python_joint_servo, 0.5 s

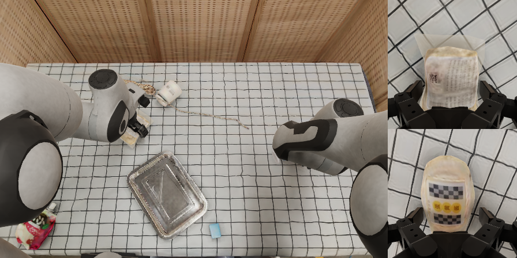R joints -2 18 -8 -147 7 165 7, 431 -341 26, -1 -1 -100, -93 -37 1, 85. L joints 5 22 -5 -140 5 162 -18, 479 245 23, 0 0 -100, -52 -85 0, 85. Camera 152 0 874, 37 3 -93, 7 -100 0
right.servo_j([-0.036, 0.312, -0.141, -2.570, 0.125, 2.874, 0.115])
right.gripper.move(0.085)
left.servo_j([0.092, 0.378, -0.085, -2.449, 0.095, 2.824, -0.315])
left.gripper.move(0.085)

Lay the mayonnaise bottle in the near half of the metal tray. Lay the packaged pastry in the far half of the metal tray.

right.servo_j([-0.059, 0.338, -0.114, -2.554, 0.133, 2.884, 0.107])
right.gripper.move(0.081)
left.servo_j([0.092, 0.392, -0.084, -2.440, 0.097, 2.831, -0.318])
left.gripper.move(0.084)
